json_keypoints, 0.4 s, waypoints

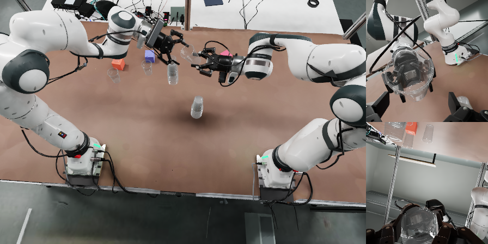R 378 -38 371, 11 99 -3, -97 10 -23, 54. L 377 7 395, -28 -90 -34, -82 41 -40, 90. Camera -266 -20 1124, 39 1 -92, 7 -100 1
{"right": {"points": [364.2, -156.9, 374.8, 413.3, -41.5, 379.0, 341.8, -34.0, 362.3]}, "left": {"points": [411.1, 114.7, 436.3, 332.6, 29.8, 372.8, 422.0, -15.4, 417.0]}}

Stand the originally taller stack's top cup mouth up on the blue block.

{"right": {"points": [364.1, -158.5, 374.5, 413.7, -43.3, 378.4, 342.4, -35.6, 361.2]}, "left": {"points": [408.4, 92.6, 436.4, 330.7, 3.6, 377.6, 422.5, -37.7, 421.5]}}
